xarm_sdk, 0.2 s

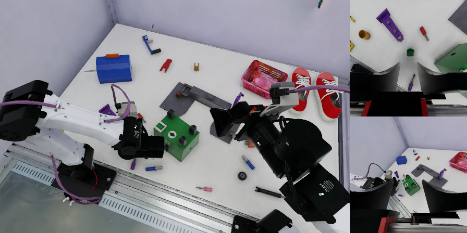R 192 -89 323, 74 67 -8, 59 -71 -38, 88. L 150 211 50, 62 43 -66, 49 -86 -10, 50. Camera -153 -67 800, 50 17 -85, 33 -94 1
right.set_servo_cartesian([192.5, -88.6, 322.8, -102.5, -67.1, -36.6])
right.set_gripper_position(850)
left.set_servo_cartesian([150.4, 211.1, 50.0, -171.5, -48.5, 23.3])
left.set_gripper_position(484)

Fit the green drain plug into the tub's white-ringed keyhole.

right.set_servo_cartesian([192.5, -88.6, 322.9, -102.4, -67.1, -36.7])
left.set_servo_cartesian([161.8, 213.1, 44.0, -179.1, -50.0, 28.9])
